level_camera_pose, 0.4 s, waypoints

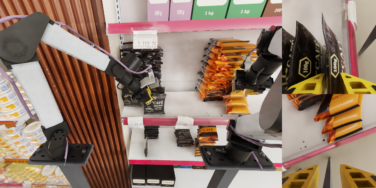R 398 253 429, 19 87 46, 92 0 -39, 26. L 32 317 504, 68 72 15, 0 20 -98, 18. Camera 801, -2 50 86, 100 4 0
R599563357519587546592500461026 L508579376568572515500520402018

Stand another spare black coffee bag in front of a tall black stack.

R600563357519586546592500461026 L508579376568572515500520402032
